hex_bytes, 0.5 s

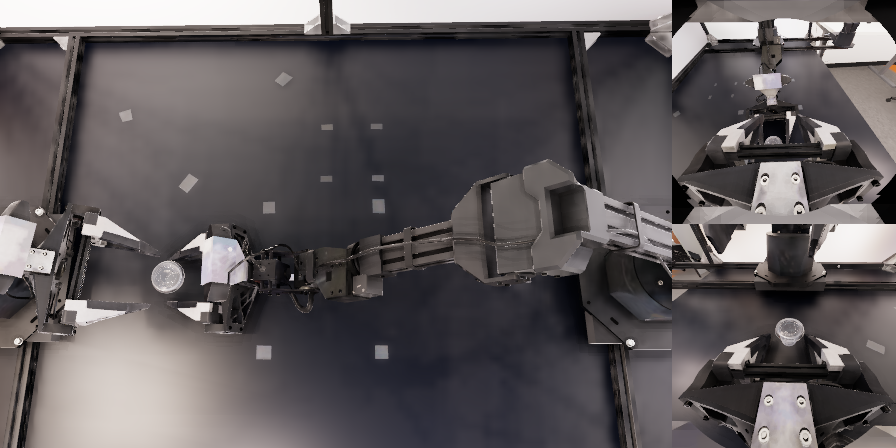R -247 770 132, -94 33 -1, -1 0 100, 59. L -248 648 113, 91 40 -9, -9 -1 -100, 60. Camera 787, -2 96 27, 100 2 0

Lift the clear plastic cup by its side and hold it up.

805800801800800800011800800800800800800000
